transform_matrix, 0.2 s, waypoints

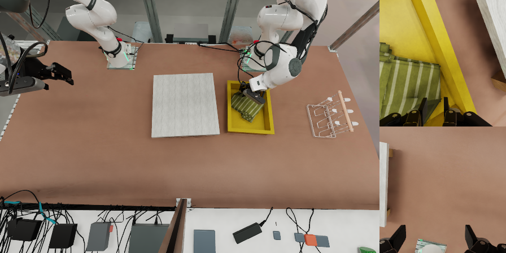R 520 -464 458, -14 -3 -99, 23 -97 -1, 88. L 345 348 124, -20 -28 -94, -41 -85 34, 28. Camera 839 25 936, -32 0 -95, -1 100 0
right matrix: 0.962 0.234 -0.143 0.520 0.232 -0.972 -0.029 -0.464 -0.146 -0.005 -0.989 0.458; gripper: 0.088
left matrix: 0.890 -0.413 -0.196 0.345 -0.454 -0.846 -0.280 0.348 -0.050 0.338 -0.940 0.124; gripper: 0.028

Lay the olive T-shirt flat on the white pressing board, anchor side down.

left matrix: 0.895 -0.417 -0.156 0.333 -0.444 -0.858 -0.258 0.339 -0.026 0.300 -0.954 0.092
